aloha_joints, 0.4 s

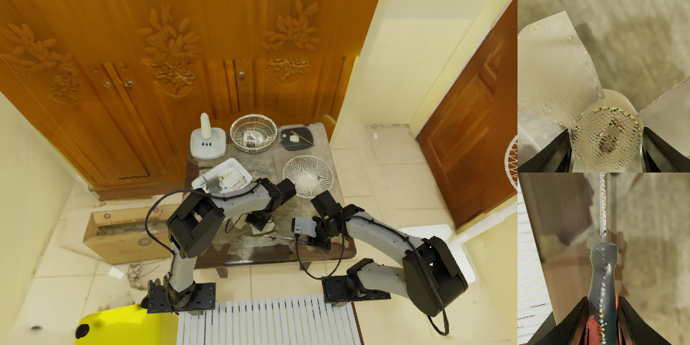R joints 27 67 30 -40 -16 -50, 157 -147 49, 7 34 -94, 98 -19 0, 22. L joints -53 111 77 -58 -15 -111, 243 29 62, 20 17 -97, 84 -54 7, 51. Camera -165 45 957, 56 -3 -83, -5 -100 0
[-0.929, 1.941, 1.349, -1.004, -0.265, -1.939, 0.52, 0.474, 1.170, 0.516, -0.691, -0.275, -0.872, 0.23]

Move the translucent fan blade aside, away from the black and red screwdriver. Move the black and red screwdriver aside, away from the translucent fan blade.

[-0.871, 1.632, 0.922, -0.788, -0.256, -1.452, 0.10, 0.316, 1.155, 0.464, -0.690, -0.273, -0.867, 0.00]
